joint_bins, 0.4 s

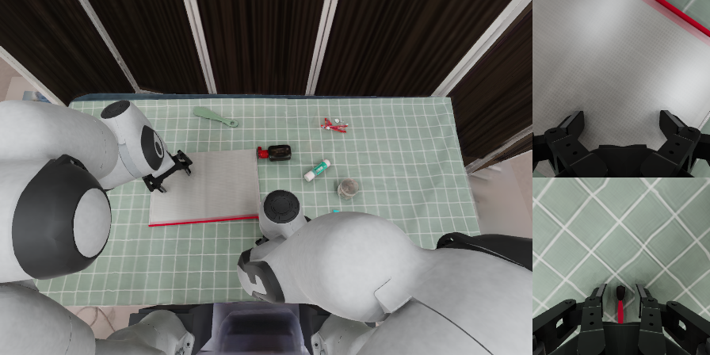R joints 50 7 -12 -165 12 172 116, 281 -58 24, 0 0 -100, -71 71 0, 32. L joints -5 23 7 -136 -21 145 117, 446 256 10, -19 -16 -97, -64 77 -1, 85. Camera 147 -24 880, 34 -1 -94, 1 -100 1

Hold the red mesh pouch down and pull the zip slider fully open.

135 104 107 124 90 109 152 99 122 106 130 125 135 113 105 255
